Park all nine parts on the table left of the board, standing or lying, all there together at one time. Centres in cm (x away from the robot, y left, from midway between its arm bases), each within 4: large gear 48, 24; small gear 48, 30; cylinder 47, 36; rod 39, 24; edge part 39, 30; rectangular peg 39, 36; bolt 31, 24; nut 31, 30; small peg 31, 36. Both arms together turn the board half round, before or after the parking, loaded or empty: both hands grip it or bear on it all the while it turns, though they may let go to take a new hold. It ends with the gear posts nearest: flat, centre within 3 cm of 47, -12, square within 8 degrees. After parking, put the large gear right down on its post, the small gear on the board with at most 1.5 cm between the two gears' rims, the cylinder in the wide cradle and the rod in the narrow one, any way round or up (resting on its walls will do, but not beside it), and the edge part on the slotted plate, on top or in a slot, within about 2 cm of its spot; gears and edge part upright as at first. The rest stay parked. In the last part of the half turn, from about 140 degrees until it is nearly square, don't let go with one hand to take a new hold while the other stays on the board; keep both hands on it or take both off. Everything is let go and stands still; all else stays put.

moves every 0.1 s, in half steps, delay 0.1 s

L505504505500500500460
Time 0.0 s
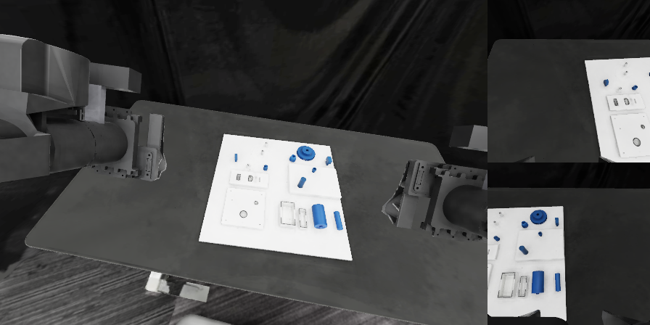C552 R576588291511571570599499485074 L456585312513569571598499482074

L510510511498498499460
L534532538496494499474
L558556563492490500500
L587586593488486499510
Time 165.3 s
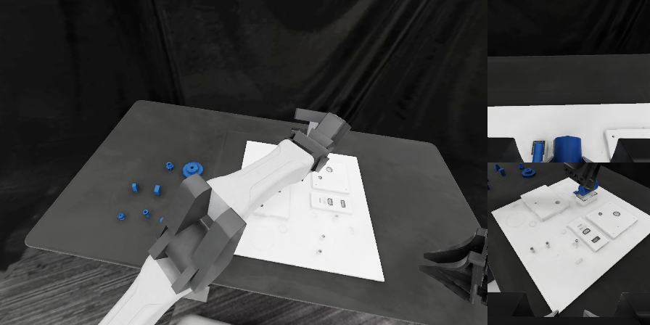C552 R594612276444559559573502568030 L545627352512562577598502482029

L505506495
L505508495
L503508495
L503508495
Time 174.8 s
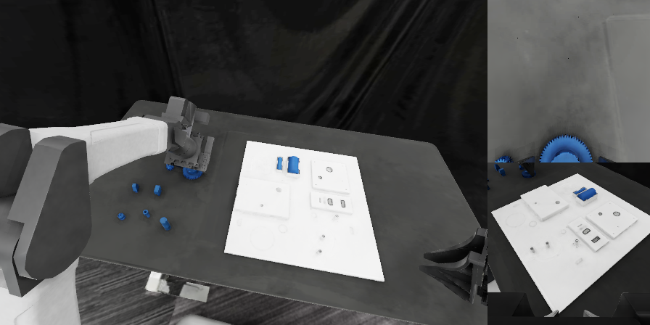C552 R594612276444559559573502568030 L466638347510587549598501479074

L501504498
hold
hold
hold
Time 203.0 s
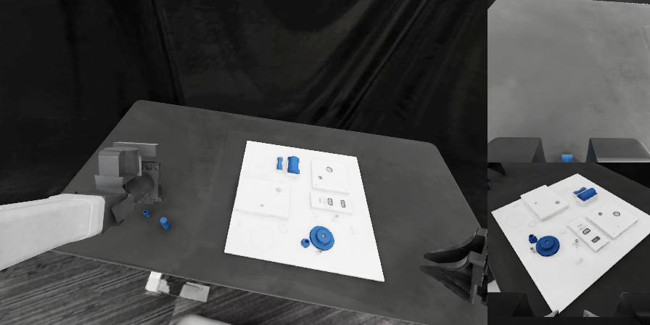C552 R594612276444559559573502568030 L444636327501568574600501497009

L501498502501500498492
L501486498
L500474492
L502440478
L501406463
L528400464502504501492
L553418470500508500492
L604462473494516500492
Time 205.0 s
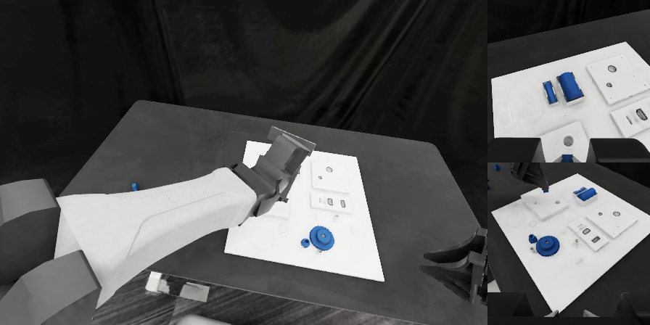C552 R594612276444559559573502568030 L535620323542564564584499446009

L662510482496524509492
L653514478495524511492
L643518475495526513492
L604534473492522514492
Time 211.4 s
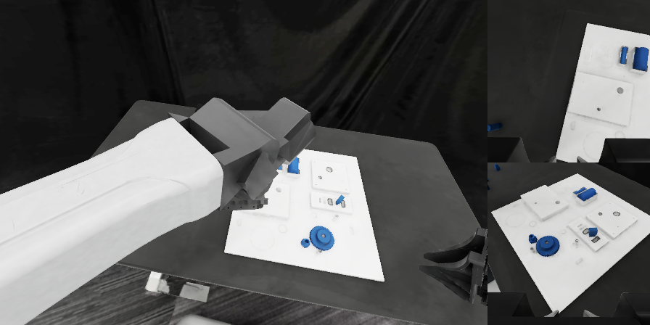C552 R594612276444559559573502568030 L500598299494585552600502508024

hold
hold
hold
hold
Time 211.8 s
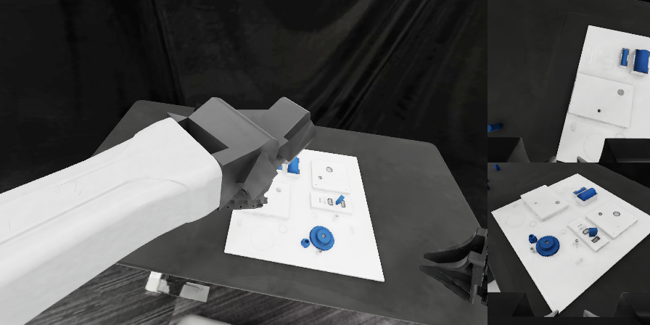C552 R594612276444559559573502568030 L500598300494585552600502508024

hold
hold
hold
hold
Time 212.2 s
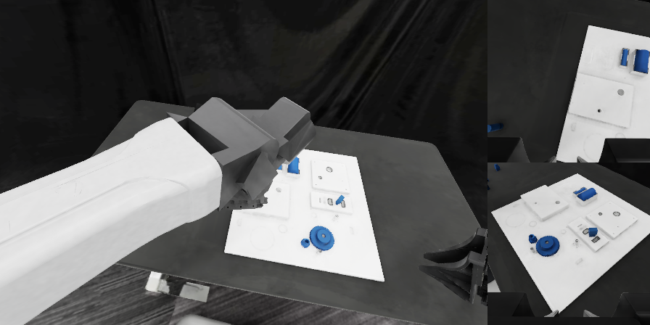C552 R594612276444559559573502568030 L500598300494585552600502508024

hold
hold
hold
hold
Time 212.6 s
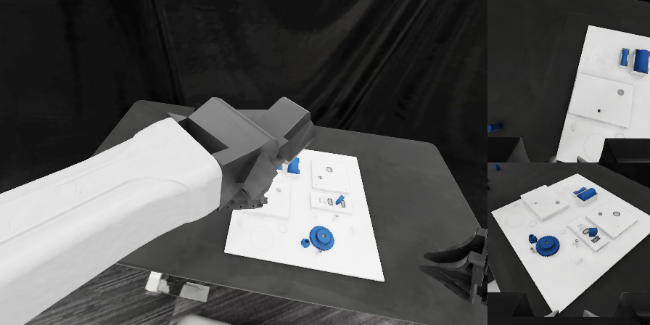C552 R594612276444559559573502568030 L500598300494585552600502508024

hold
hold
hold
hold
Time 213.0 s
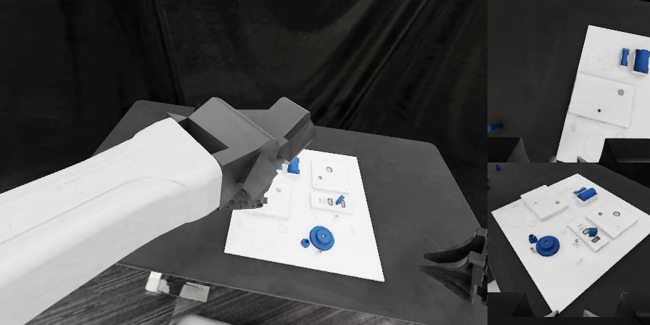C552 R594612276444559559573502568030 L500598300494585552600502508024

done
